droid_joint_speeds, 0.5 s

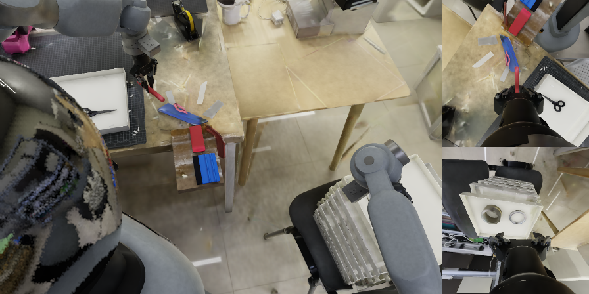R joints -19 40 -27 97 -63 18 -79, 586 -366 100, 48 -31 -82, 54 84 0, 101. L joints 139 46 -58 -65 -33 -8 57, 544 430 65, -1 -1 -100, -97 23 1, 16. Camera 9 -168 950, 45 26 -86, 51 -86 0

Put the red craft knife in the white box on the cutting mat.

[0.00, 0.00, 0.00, 0.00, 0.00, 0.00, 0.00, 0.00, -0.08, -0.21, 0.09, 0.01, 0.10, -0.16, 0.00, 1.00]
